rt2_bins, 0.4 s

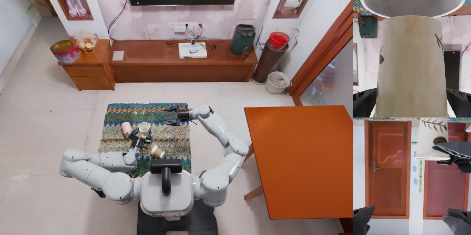R 482 34 294, 0 99 -13, -100 0 0, 77. L 439 173 208, 96 -25 -13, 25 97 0, 67. Camera -163 -47 1362, 51 0 -86, -1 -100 -1

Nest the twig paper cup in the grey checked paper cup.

0 128 128 128 128 128 128 0 128 128 121 128 131 128 44
